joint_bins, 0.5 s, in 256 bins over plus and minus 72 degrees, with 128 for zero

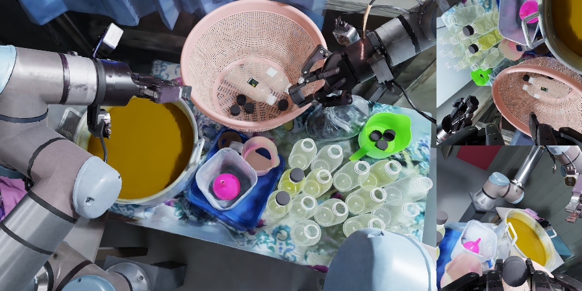R joints 80 -70 75 -47 -47 -12, 508 -77 330, -41 77 -49, 47 64 61, 33. L joints 70 -109 117 -137 -116 -11, 452 156 401, 39 -62 -68, 42 78 -46, 40. Camera 190 -30 928, 29 16 -95, 19 -98 -10

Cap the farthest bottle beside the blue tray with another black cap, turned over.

143 109 149 80 85 161 0 134 131 115 155 137 137 115
